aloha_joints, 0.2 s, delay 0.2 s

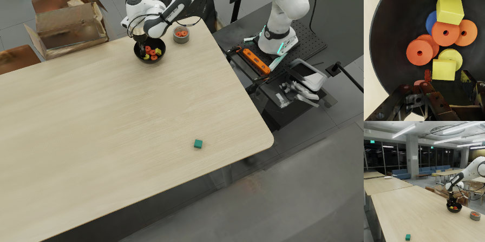R joints -22 45 -7 -90 8 136 -13, 625 -321 44, 1 0 -100, 33 95 0, 41. Camera 1014 682 1303, -25 -38 -89, -85 53 0
[-0.375, 0.793, -0.120, -1.565, 0.143, 2.378, -0.233, 0.49]

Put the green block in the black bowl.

[-0.340, 0.674, -0.133, -1.619, 0.127, 2.307, -0.190, 0.49]
